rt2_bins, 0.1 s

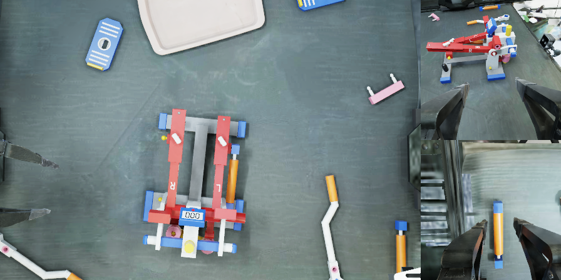R -217 -361 59, -27 0 -96, 1 100 0, 31. L -44 235 186, -17 -91 -39, -98 18 1, 58. Camera 3 6 871, 3 -2 -100, 0 -100 2

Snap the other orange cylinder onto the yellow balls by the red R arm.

0 127 128 124 128 128 128 124 128 128 128 128 128 128 1
